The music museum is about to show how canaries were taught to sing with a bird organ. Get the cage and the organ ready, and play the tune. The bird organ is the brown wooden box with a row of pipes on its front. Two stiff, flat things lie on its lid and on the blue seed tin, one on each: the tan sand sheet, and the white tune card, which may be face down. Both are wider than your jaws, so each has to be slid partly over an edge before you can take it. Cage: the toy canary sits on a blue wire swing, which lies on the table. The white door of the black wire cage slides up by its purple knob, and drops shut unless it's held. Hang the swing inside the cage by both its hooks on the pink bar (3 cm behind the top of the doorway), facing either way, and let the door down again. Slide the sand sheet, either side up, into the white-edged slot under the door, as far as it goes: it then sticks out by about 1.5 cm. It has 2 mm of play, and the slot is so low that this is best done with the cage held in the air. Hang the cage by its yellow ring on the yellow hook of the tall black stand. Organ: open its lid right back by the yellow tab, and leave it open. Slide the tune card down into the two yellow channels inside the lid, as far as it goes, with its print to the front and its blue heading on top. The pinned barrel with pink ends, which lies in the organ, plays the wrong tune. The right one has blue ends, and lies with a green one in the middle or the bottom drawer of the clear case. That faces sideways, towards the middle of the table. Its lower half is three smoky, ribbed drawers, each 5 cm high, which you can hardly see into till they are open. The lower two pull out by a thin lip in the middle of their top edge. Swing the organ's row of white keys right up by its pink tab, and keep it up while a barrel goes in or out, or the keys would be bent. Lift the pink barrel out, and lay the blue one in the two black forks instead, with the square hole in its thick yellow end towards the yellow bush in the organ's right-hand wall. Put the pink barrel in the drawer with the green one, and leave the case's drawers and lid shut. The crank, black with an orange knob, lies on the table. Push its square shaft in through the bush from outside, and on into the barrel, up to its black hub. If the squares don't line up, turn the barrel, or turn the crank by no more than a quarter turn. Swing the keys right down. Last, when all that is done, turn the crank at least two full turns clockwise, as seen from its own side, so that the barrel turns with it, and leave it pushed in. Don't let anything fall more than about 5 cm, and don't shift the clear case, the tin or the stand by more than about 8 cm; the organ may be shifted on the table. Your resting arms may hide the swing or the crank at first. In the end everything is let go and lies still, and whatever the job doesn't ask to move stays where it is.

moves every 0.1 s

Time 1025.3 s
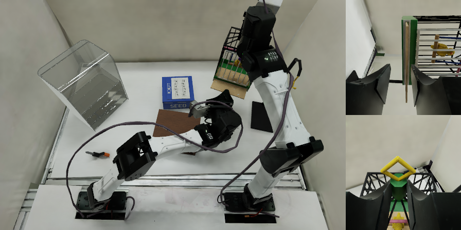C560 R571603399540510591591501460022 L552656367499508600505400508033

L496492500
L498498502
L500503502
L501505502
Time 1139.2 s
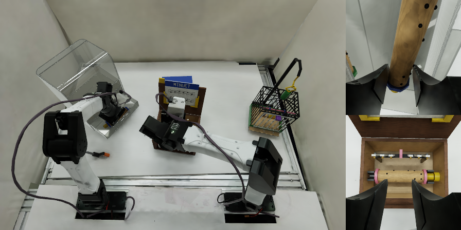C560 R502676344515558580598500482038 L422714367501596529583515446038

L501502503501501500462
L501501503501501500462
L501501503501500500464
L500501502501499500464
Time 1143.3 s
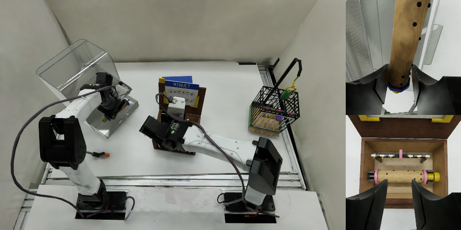C560 R502676344515557580598500482038 L426699369499595532583518448035

L515475482499498500490
L512483486
L508491490
L501498495499497499490
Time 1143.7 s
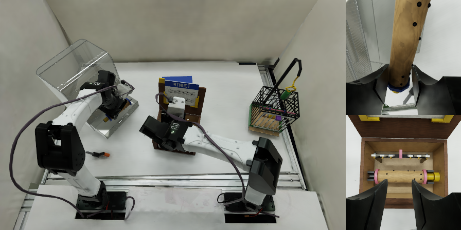C560 R502676344515557580598500482038 L429694365499595532582519447035

L499502497498497499490
L499502498499497499490
L499502499499497499490
hold
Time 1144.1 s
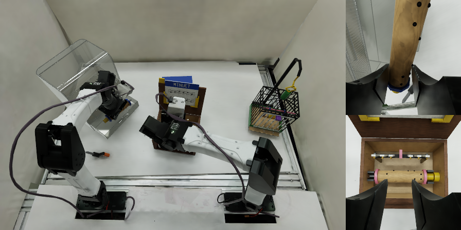C560 R502676344515557580598500482038 L429694364499595531583518448035

hold
R500498502501494506500 L510495496499499492490
R499496505502488511500 L521489491498500483490
R496487505503483518500 L533483487498501476490
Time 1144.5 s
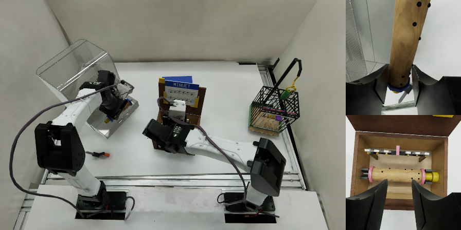C560 R505681343512558580599498487038 L432693363505595530585512448035

R486468506505480526500 L540477484498501471490
R480457507507479531500 L543472482498502468490
R479459504507477531500 L546469483498502467490
R481465502506477529506 L546474480497502467490
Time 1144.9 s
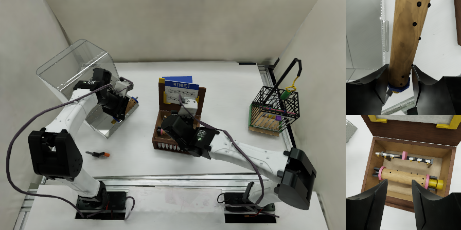C560 R505675344487554583598519502039 L442686359529591528585489448035

R483467500505477527506 L546478477495502467490
R482465499505477528506 L547478479497503468490
R482462497506476528500 L549478481498505468490
R483461496507476528500 L548479481498505468490
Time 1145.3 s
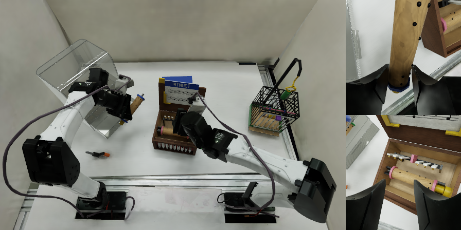C560 R506671345465548580591538517045 L453678355551581527579467449035

R483459495507475528500 L547478483498505468490
R483457494507475529500 L546476484498504468490
R484456493507475530500 L546474483499505468490
R486455491508475530500 L546473483499505468490
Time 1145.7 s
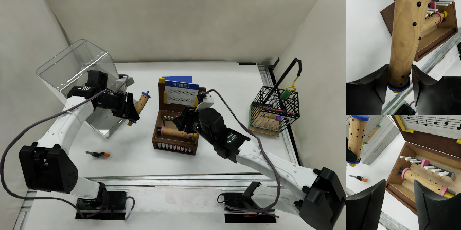C560 R506667345445538574578554531045 L463672351569567526569448450035

R487453489509475530500 L546472483500506468490
R488453488509475530506 L545470485500506467490
R488453488509475529506 L544469485501506467490
R490452487510474529506 L543467485501507468490
